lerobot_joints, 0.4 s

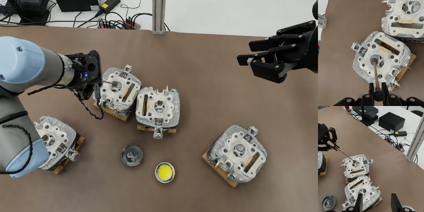R joints 63 -65 133 -74 124 23, 475 -208 519, 45 55 -70, 77 -63 0, 43. L joints -43 -123 -115 -91 -98 18, 534 173 282, 42 -15 -89, -90 -16 -40, 15. Camera 210 -29 846, 40 -1 -92, 4 -100 3
{"right_j1.pos": 62.9, "right_j2.pos": -64.8, "right_j3.pos": 133.1, "right_j4.pos": -74.0, "right_j5.pos": 123.8, "right_j6.pos": 22.9, "right_grip.pos": 49, "left_j1.pos": -43.1, "left_j2.pos": -122.5, "left_j3.pos": -114.5, "left_j4.pos": -91.3, "left_j5.pos": -98.5, "left_j6.pos": 17.5, "left_grip.pos": 17}

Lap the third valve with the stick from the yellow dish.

{"right_j1.pos": 62.9, "right_j2.pos": -64.8, "right_j3.pos": 133.1, "right_j4.pos": -74.0, "right_j5.pos": 123.8, "right_j6.pos": 22.9, "right_grip.pos": 50, "left_j1.pos": -42.6, "left_j2.pos": -123.1, "left_j3.pos": -112.3, "left_j4.pos": -92.5, "left_j5.pos": -97.9, "left_j6.pos": 17.6, "left_grip.pos": 0}
